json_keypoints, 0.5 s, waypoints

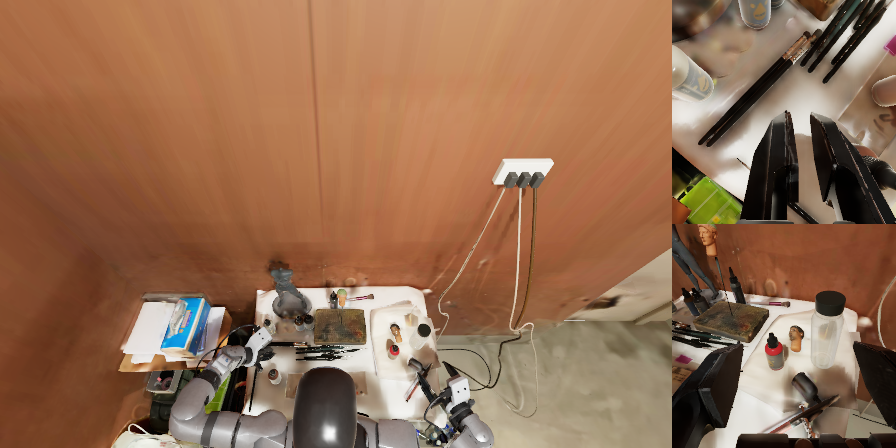R 171 -281 184, 90 37 -25, 37 -93 -6, 80. L 249 207 78, 33 -54 -78, -75 -65 14, 13. Camera -54 -10 1087, 65 1 -76, 1 -100 0
{"right": {"points": [63.7, -325.0, 214.1, 152.8, -234.3, 187.3, 189.4, -326.9, 181.3]}, "left": {"points": [210.1, 271.4, 171.3, 237.3, 196.2, 80.4, 261.5, 217.4, 75.9]}}

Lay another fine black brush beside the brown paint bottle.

{"right": {"points": [63.7, -325.1, 214.0, 152.8, -234.3, 187.3, 189.5, -326.9, 181.3]}, "left": {"points": [253.9, 173.2, 151.0, 236.2, 101.3, 55.3, 267.2, 105.0, 51.8]}}
